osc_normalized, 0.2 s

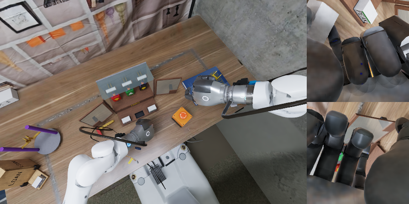R 482 -262 254, 65 -36 -67, -48 -88 -1, 43, tips -53 -133 240, -51 -188 240, -11 -127 172, 11 -127 167, 23 -134 139. L 475 8 59, 62 4 -79, 8 -100 1, 24, tips -70 148 219, -71 183 221, -32 148 128, -13 151 125, 2 166 111. Camera 351 12 776, 29 -16 -94, -47 -88 0

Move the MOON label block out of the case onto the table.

[0.000, 0.000, 0.000, 0.000, 0.000, 0.000, 0.09, 0.000, 0.000, 0.000, 0.000, 0.000, 0.000, 0.000, 0.000, 0.000, 0.000, 0.000, 0.000, 0.000, 0.000, 0.000, -0.052, 0.016, 0.000, 0.006, 0.006, -0.229, 1.00, 0.000, 0.000, 0.000, 0.000, 0.000, 0.000, 0.000, 0.000, 0.000, 0.000, 0.000, 0.000, 0.000, 0.000, 0.000]
